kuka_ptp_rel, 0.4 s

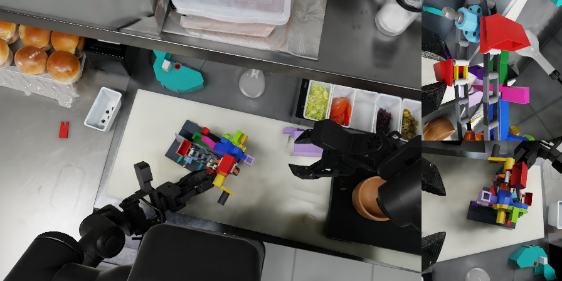R joints -61 -76 58 -133 -41 50 51, 365 -170 282, 5 52 -85, 100 -8 1, 55. L joints 36 25 -15 -123 55 18 -6, 294 22 108, 67 -66 -34, -22 -62 76, 31. Camera 153 -9 1110, 23 6 -97, 23 -97 0

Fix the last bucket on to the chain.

R: GRIP(56.4)
L: PTP_REL {A1 -1.07, A2 -0.32, A3 0.05, A4 0.13, A5 0.40, A6 0.95, A7 0.55}
L: GRIP(15.4)
